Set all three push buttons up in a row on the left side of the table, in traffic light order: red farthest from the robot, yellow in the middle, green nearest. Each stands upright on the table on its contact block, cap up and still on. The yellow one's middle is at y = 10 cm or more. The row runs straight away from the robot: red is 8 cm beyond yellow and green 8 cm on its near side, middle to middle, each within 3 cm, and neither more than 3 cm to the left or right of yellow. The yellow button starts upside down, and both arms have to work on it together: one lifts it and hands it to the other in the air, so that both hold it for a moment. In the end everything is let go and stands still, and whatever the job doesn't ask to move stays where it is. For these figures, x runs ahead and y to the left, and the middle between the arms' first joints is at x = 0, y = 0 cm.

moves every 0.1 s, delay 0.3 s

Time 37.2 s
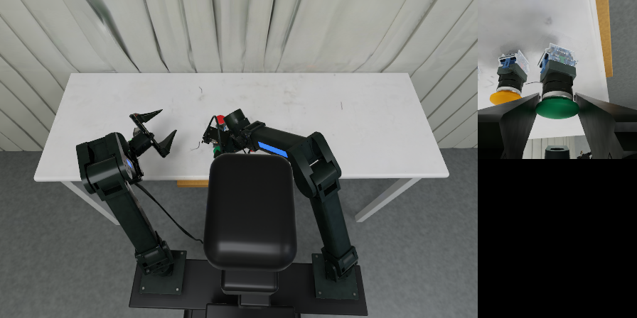C561 R484724379447583519466499406039 L446692394566499575544581462083

R494508496499498501490
R495508495
R495508495499497501490
R495504496
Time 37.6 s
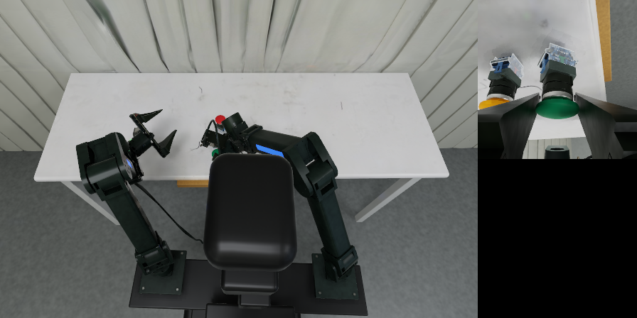C561 R482727378447583518468500405039 L446692394566499575544581462083

R496503497500498501529
R497501497499499501529
R498501497499499501525
R499501497499499501506
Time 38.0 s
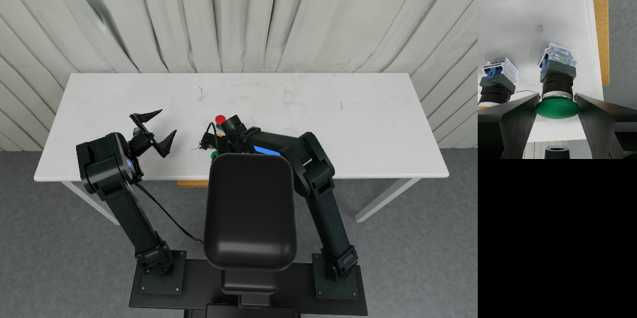C561 R481730378446583517470500405040 L446692394566499575544581462083

R499501497
R500502497
R500502498
hold
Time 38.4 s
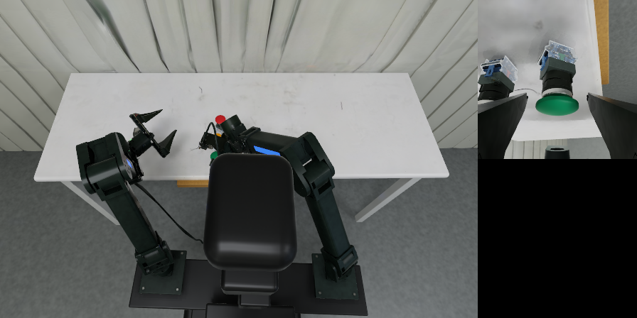C561 R480729377445582517470499405066 L446692394566499575544581462083

hold
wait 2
R502485500500501500517
R504471500500502500517
R513460502502510501510
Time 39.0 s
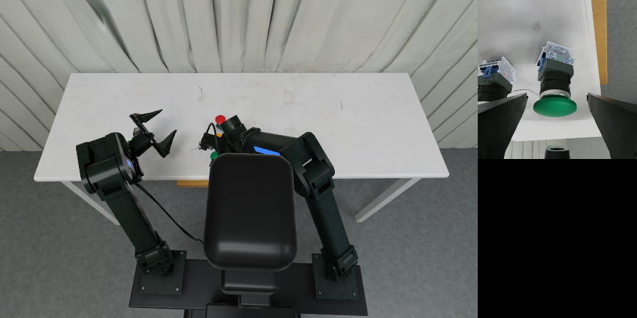C561 R480730377445582516471499404066 L446692394566499575544581462083

R522459504503517502500
R533466505503522502500
R538471508503523503500
R540473508503523503500
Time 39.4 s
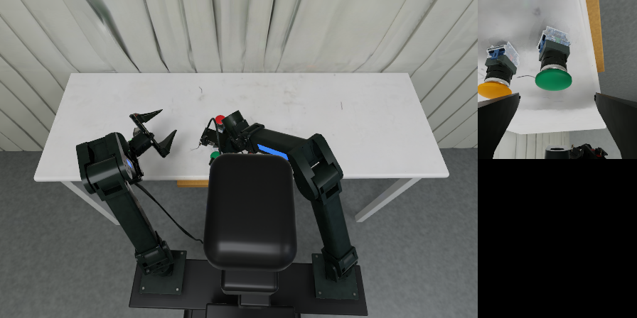C561 R483719376445581520466500406083 L446692394566499575544581462083

R540473508504523503500
R540473507504523503500
R541473508504523503500
R542473508504523504500
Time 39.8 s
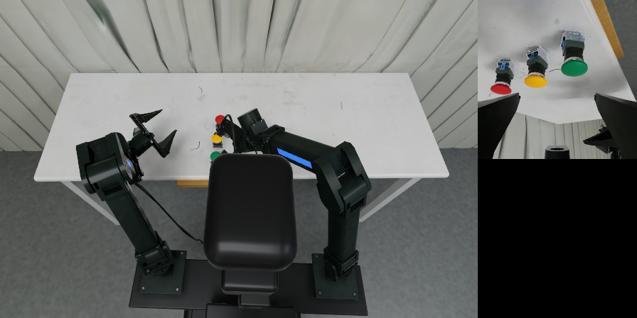C561 R496709377450579536442501418083 L446692394566499575544581462083

R542473507504523504500
R542473506504523503500
R542473506504523503500
R529484504502516501500
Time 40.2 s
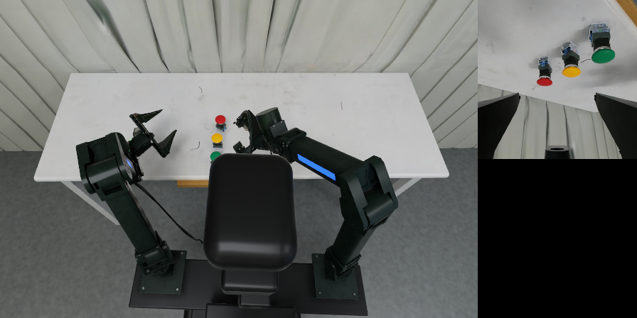C561 R511699379458575551423501436083 L446692394566499575544581462083

R514494502501508500500
R505499500500503500500
R503498500
R503497501
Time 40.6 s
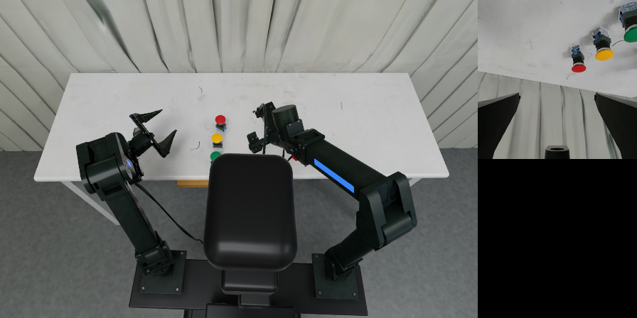C561 R522692381468572562411500454083 L446692394566499575544581462083

R503497501
R502498501
R502499501
hold
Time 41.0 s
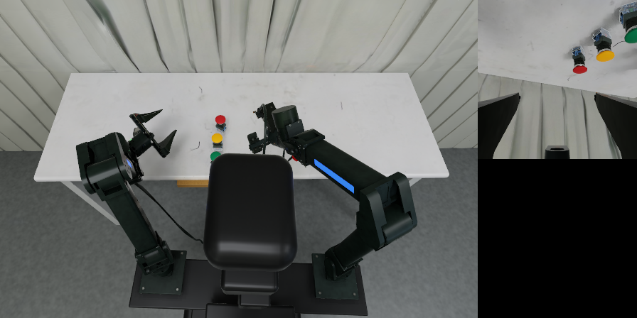C561 R523692381469572562411500455083 L446692394566499575544581462083

hold
hold
hold
hold
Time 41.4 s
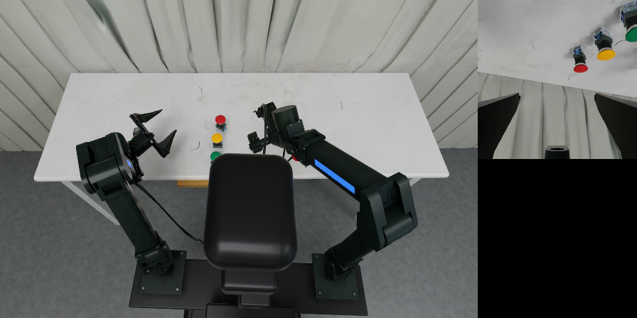C561 R523692381469572563410500456083 L446692394566499575544581462083

hold
hold
hold
hold
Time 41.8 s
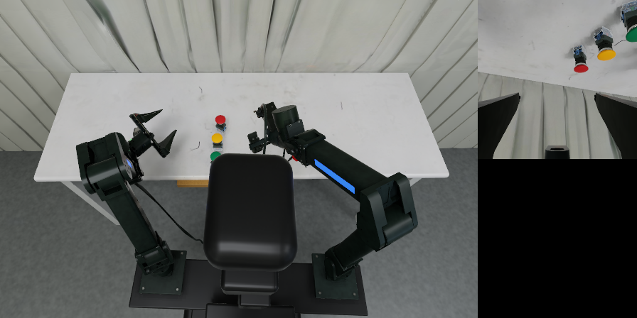C561 R523692381469572563410500456083 L446692394566499575544581462083

hold
hold
hold
hold
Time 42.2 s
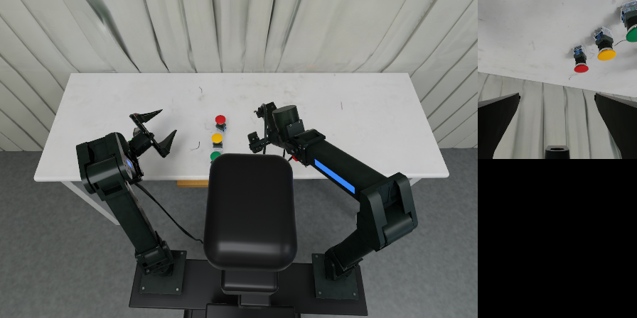C561 R523692381469572563410500456083 L446692394566499575544581462083

hold
hold
hold
hold
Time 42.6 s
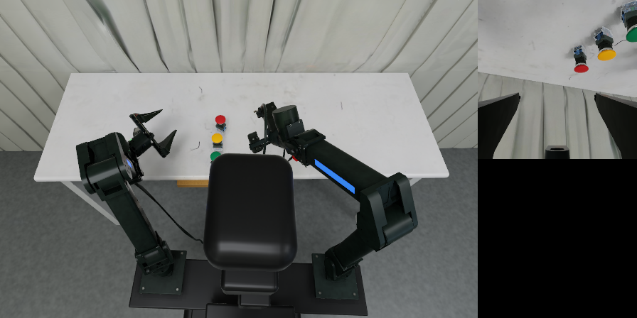C561 R523692381469572563410500456083 L446692394566499575544581462083

done
